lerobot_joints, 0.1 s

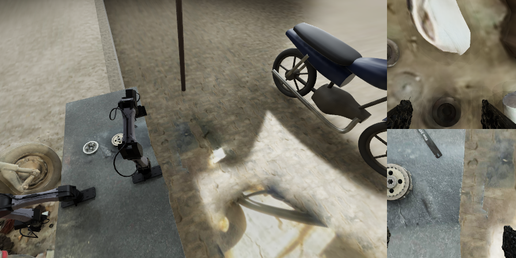R joints -13 78 98 -85 -6 -13, 275 -263 570, 44 1 -90, 1 -100 0, 94. L joints 92 156 55 36 12 26, 25 597 29, 20 43 -88, 90 -44 0, 59. Camera -599 -332 1509, 56 -21 -81, -35 -94 0
{"right_j1.pos": -13.4, "right_j2.pos": 77.9, "right_j3.pos": 98.2, "right_j4.pos": -84.7, "right_j5.pos": -6.1, "right_j6.pos": -12.8, "right_grip.pos": 100, "left_j1.pos": 92.2, "left_j2.pos": 156.4, "left_j3.pos": 55.3, "left_j4.pos": 36.5, "left_j5.pos": 11.9, "left_j6.pos": 25.7, "left_grip.pos": 63}

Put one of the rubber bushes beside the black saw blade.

{"right_j1.pos": -13.4, "right_j2.pos": 77.9, "right_j3.pos": 98.2, "right_j4.pos": -84.7, "right_j5.pos": -6.1, "right_j6.pos": -12.8, "right_grip.pos": 100, "left_j1.pos": 92.2, "left_j2.pos": 158.9, "left_j3.pos": 56.6, "left_j4.pos": 37.1, "left_j5.pos": 11.0, "left_j6.pos": 24.5, "left_grip.pos": 62}
